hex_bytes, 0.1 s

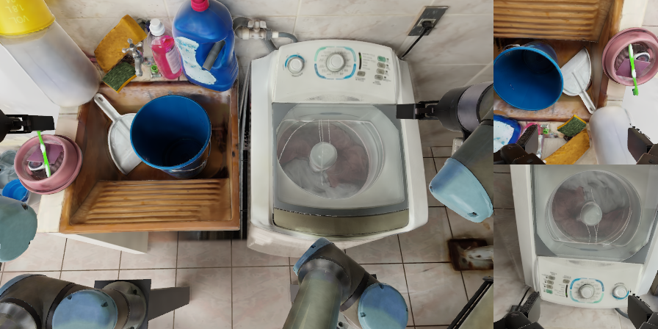R 366 569 329, 2 87 49, -100 5 -4, 88. L -441 586 299, -4 90 44, -100 -1 -6, 88. Camera 991, 1 94 34, 100 -1 0

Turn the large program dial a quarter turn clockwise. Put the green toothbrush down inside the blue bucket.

77680F9208018187810047F58898D08058937D1000
